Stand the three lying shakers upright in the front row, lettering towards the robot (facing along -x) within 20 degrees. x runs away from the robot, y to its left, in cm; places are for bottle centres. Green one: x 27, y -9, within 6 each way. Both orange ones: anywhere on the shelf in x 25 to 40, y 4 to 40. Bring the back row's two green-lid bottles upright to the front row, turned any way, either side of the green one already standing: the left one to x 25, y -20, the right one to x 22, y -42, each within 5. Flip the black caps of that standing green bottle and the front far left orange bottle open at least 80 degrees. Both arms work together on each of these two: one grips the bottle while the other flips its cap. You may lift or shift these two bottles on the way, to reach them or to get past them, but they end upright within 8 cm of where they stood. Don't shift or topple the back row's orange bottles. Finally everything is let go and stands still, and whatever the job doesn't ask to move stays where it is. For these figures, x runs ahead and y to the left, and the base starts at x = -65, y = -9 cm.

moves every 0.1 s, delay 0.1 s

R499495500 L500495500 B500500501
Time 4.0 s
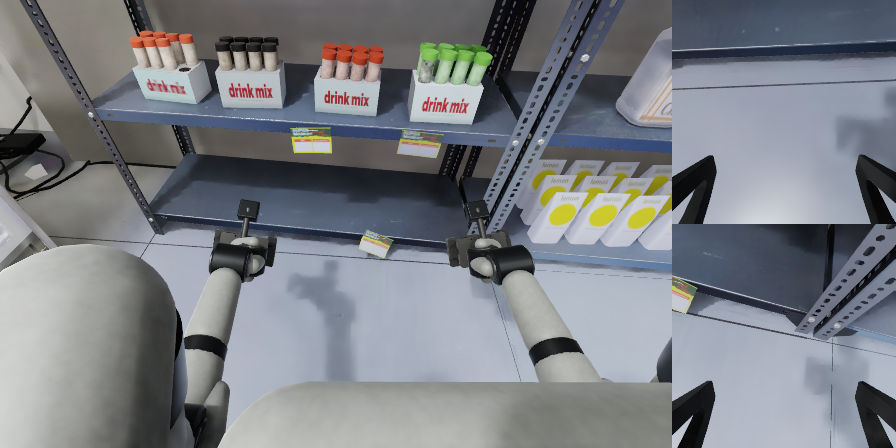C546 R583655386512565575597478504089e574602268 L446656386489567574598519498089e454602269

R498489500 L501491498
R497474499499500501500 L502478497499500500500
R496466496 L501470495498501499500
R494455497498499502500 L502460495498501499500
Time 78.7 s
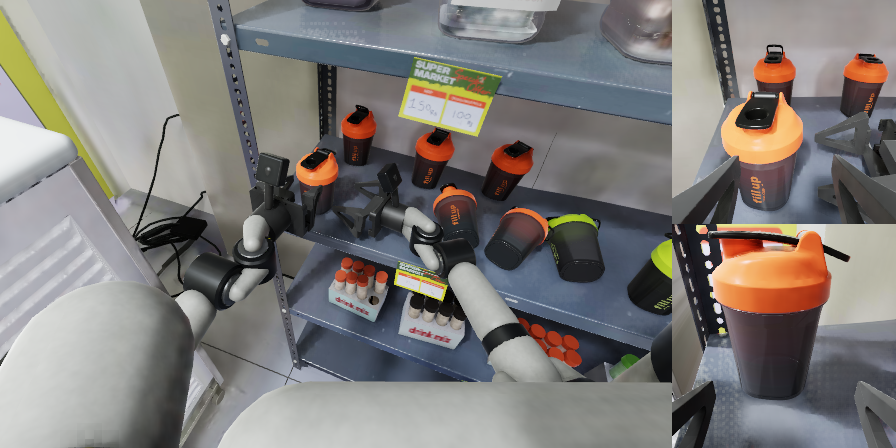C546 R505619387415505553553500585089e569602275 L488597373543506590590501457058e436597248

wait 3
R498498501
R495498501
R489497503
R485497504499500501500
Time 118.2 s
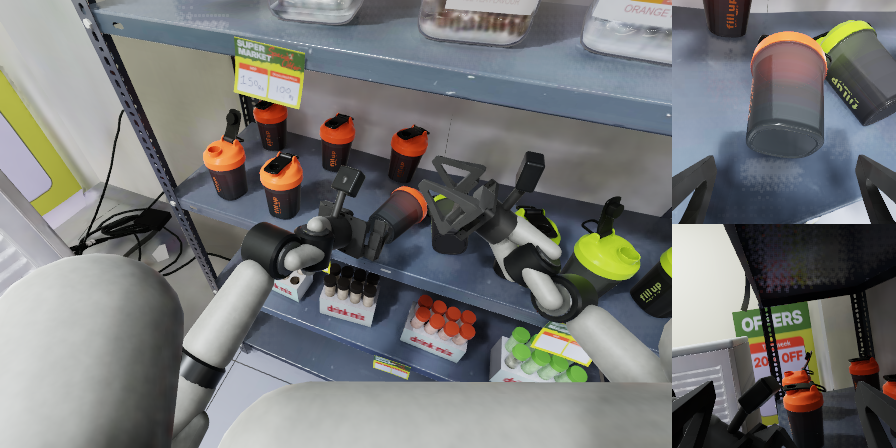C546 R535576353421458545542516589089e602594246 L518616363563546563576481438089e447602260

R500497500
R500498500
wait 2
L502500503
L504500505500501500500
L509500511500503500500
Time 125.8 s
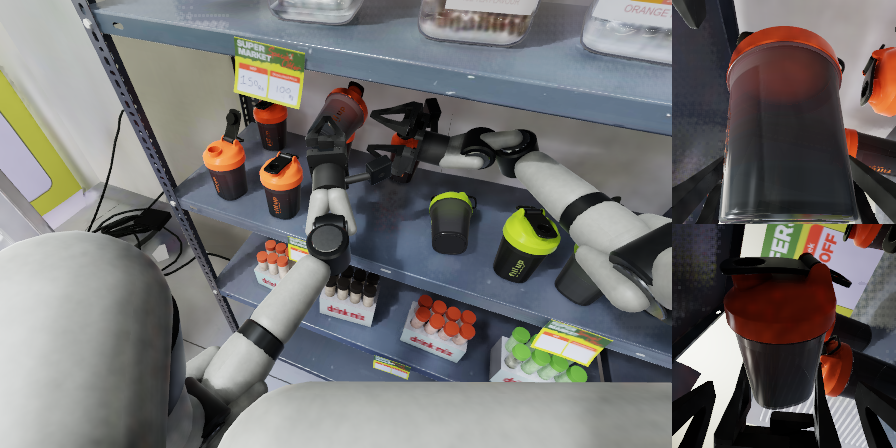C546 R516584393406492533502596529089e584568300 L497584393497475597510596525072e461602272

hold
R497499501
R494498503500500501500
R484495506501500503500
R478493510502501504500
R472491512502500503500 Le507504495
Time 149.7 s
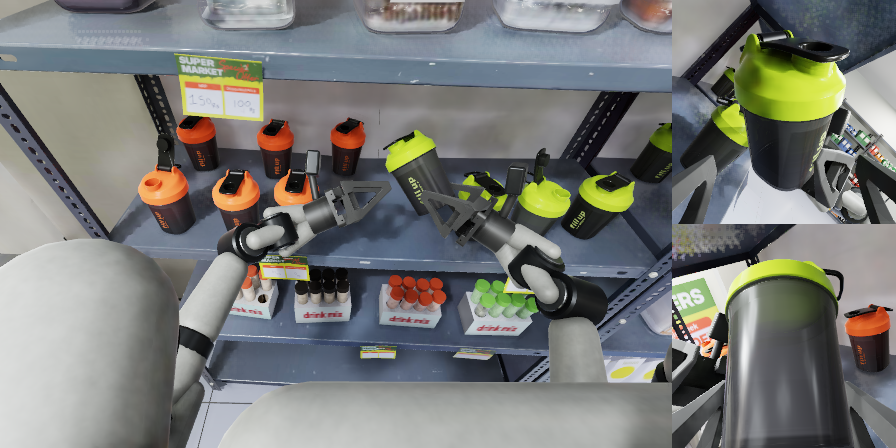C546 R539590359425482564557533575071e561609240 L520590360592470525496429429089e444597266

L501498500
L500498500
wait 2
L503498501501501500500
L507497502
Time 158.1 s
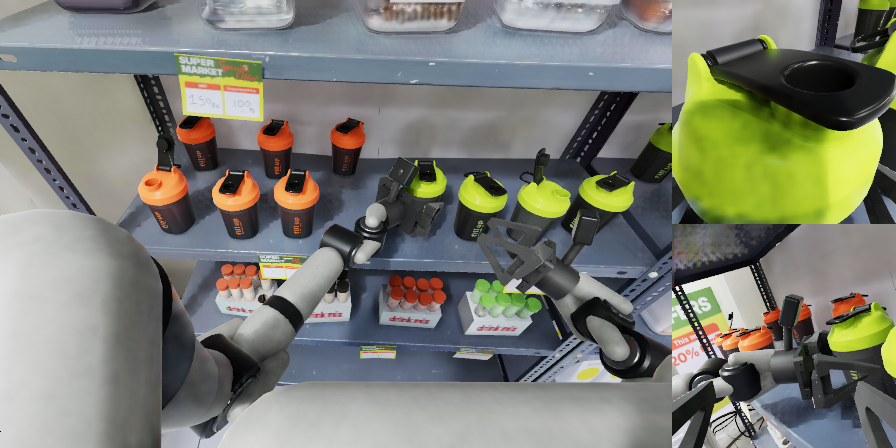C546 R560597343427478564555537575089e570606225 L548615385578513561562497422089e463595280

L487496490
L481499485
L484504488
L487505489
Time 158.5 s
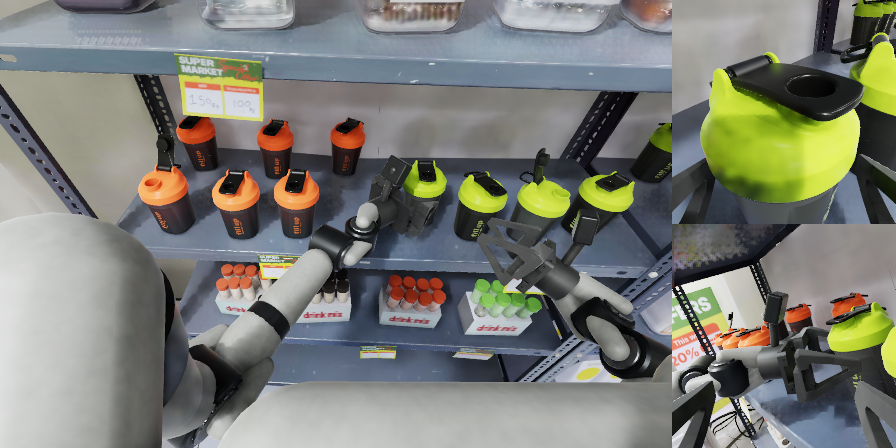C546 R560597343427478564555537575089e570606225 L542613381578512561562498421089e458596278

L489500490
L489499491
L490502492
L491502493
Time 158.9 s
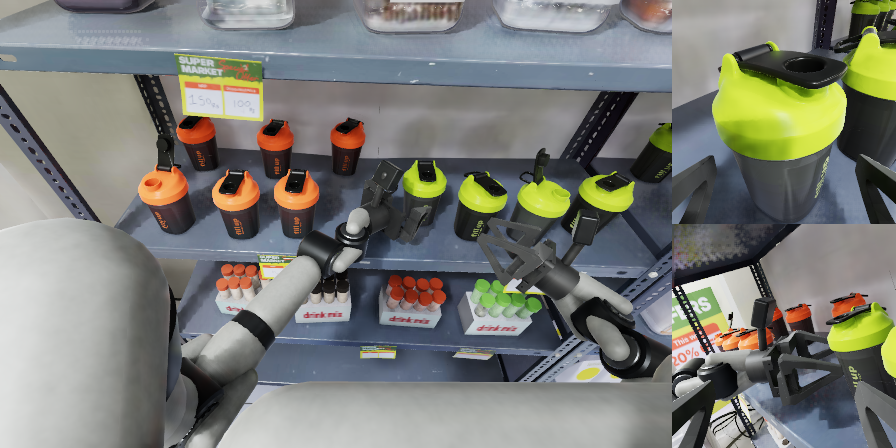C546 R560597343427478564555537575089e570606225 L538612378578512561562498421089e454596275

L492501495
L493501496
L493500495
L492500495
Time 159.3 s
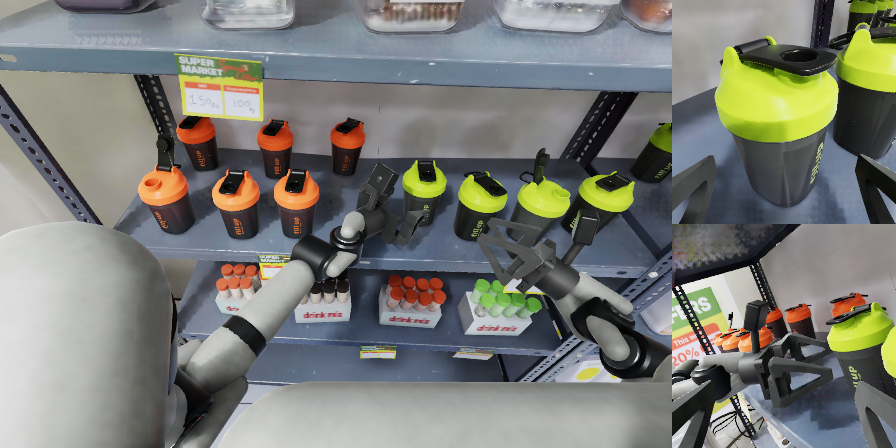C546 R560597343427478564555537575089e570606225 L537612376579512561561498421089e451596273

L494501497
L496502499
L498501500
L498500500
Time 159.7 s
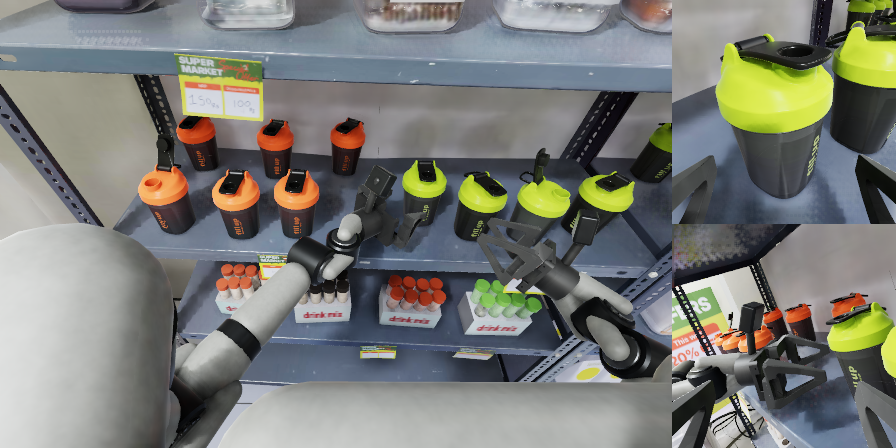C546 R560597343427478564555537575089e570606225 L536612375579513561561498421089e450596272

L498500500
L498500500
L498501500
hold
hold
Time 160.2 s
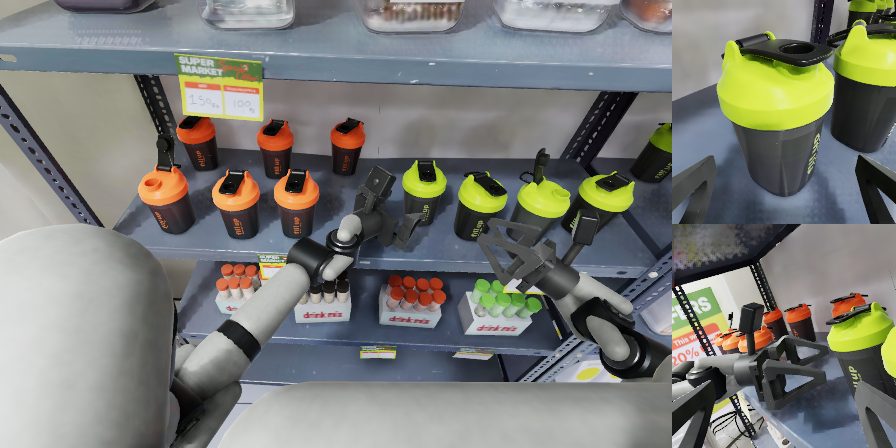C546 R560597343427478564555537575089e570606225 L535613375578513561562497421089e450597272

hold
hold
hold
hold
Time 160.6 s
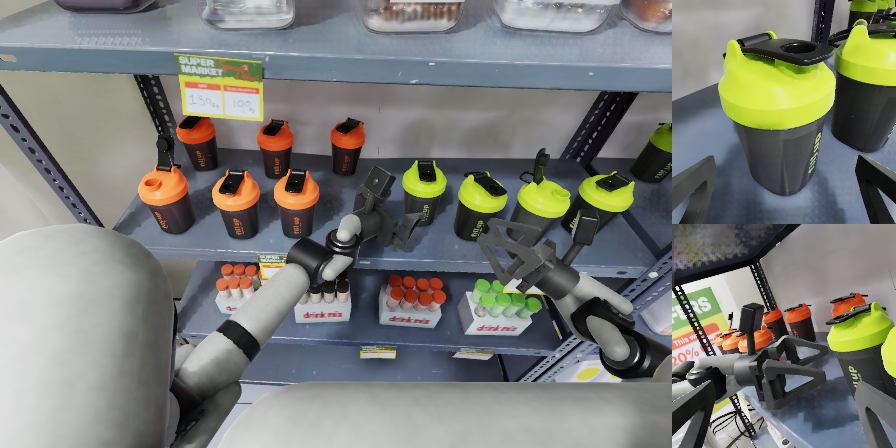C546 R560597343427478564555537575089e570606225 L535613375578513561562497421089e450597272

hold
hold
hold
hold
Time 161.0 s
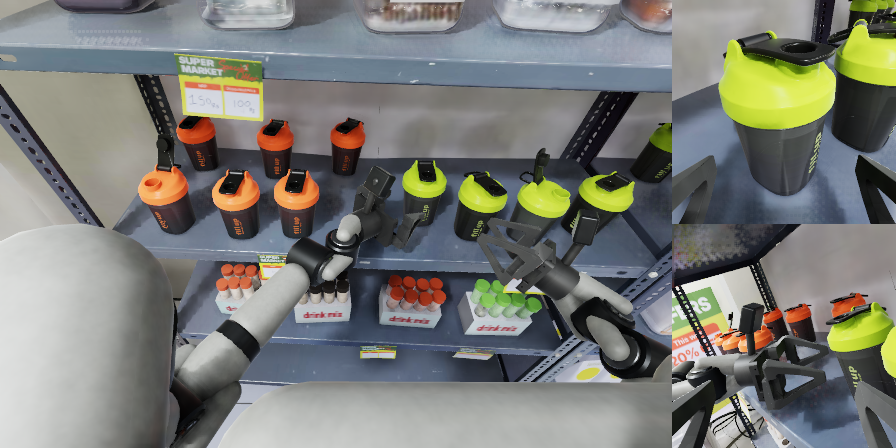C546 R560597343427478564555537575089e570606225 L535613375578513561562497421089e450597272

hold
hold
hold
hold
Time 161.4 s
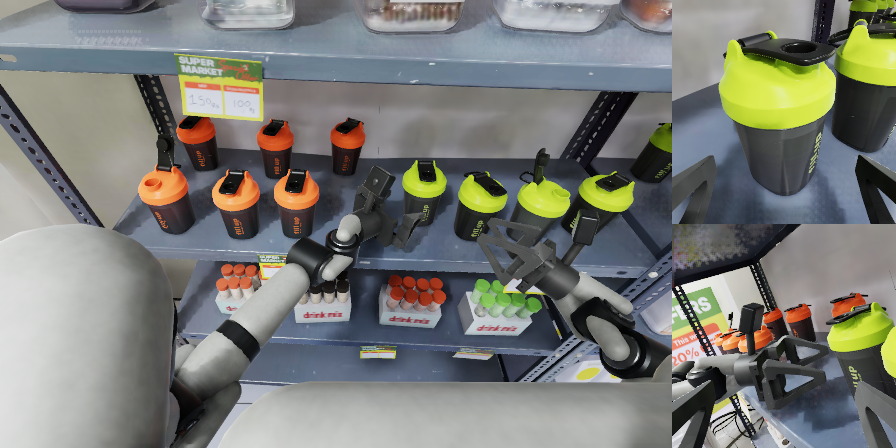C546 R560597343427478564555537575089e570606225 L535613375578513561562497421089e450597272

done
